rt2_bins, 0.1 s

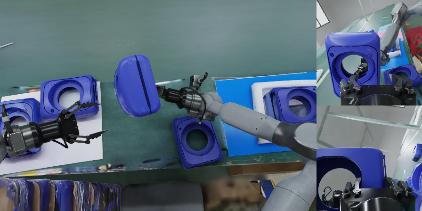R 518 86 257, 18 94 28, 30 22 -93, 49. L 386 159 355, 32 -86 -39, -92 -19 -34, 74. Camera 182 14 1045, 32 -2 -95, -5 -100 0

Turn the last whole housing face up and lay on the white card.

0 128 128 128 128 128 128 234 127 128 128 127 128 128 41
